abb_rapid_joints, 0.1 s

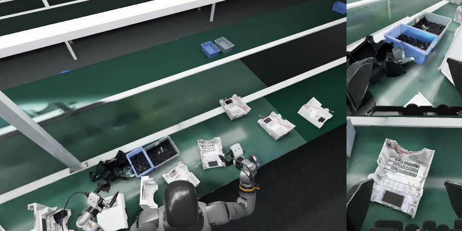R joints -13 -51 -33 -19 17 71 59, 301 -274 176, 74 32 -59, 38 -92 -3, 82. L joints 29 46 64 2 -39 18 -84, 163 342 167, 84 -48 -25, -49 -87 2, 82. Camera -104 32 1154, 57 -3 -82, -8 -100 -2
T_ROB_R: MoveAbsJ [-13.1,-50.9,-33.3,-19.2,17.2,71.5,59.0], vmax, fine, tool0;
T_ROB_R: g_MoveTo 81.8;
T_ROB_L: MoveAbsJ [29.5,45.6,63.6,2.2,-38.8,17.8,-84.2], vmax, fine, tool0;
T_ROB_L: g_MoveTo 81.8;

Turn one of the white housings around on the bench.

T_ROB_R: MoveAbsJ [-14.1,-48.2,-31.6,-21.6,16.4,73.1,55.8], vmax, fine, tool0;
T_ROB_R: g_MoveTo 41.8;
